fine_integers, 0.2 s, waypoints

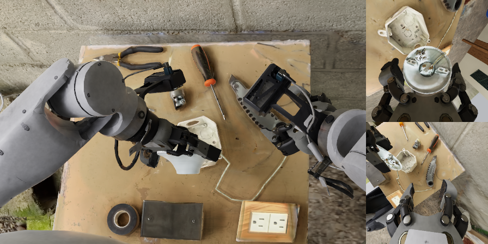R 370 -163 143, 40 58 -71, 82 -57 0, 67. L 307 -12 97, -15 -47 -87, -8 -87 48, 115. Camera 106 -192 956, 29 22 -93, 9 -98 -20
36952,-16313,14338,-23198,-12117,-9576,6711,30750,-1151,9670,26334,-1531,-1736,11486

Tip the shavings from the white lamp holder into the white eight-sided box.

37042,-16247,14296,-23332,-12131,-9495,6772,31982,-1437,9870,25703,841,-3807,10865
